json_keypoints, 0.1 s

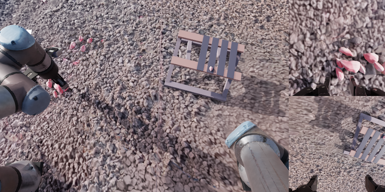R 380 -539 418, 47 2 -88, -2 100 1, 88. L 395 344 63, -1 0 -100, 68 73 0, 39. Camera 66 -5 764, 34 -2 -94, -3 -100 1
{"right": {"points": [323.4, -541.3, 524.1, 381.1, -592.5, 417.6, 379.2, -485.0, 419.3]}, "left": {"points": [395.4, 343.9, 182.6, 414.9, 365.3, 62.4, 374.4, 322.1, 62.7]}}

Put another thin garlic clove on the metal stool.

{"right": {"points": [323.4, -541.3, 524.1, 381.1, -592.6, 417.7, 379.3, -485.0, 419.3]}, "left": {"points": [396.5, 343.9, 173.6, 411.3, 362.6, 53.6, 380.7, 324.7, 53.7]}}
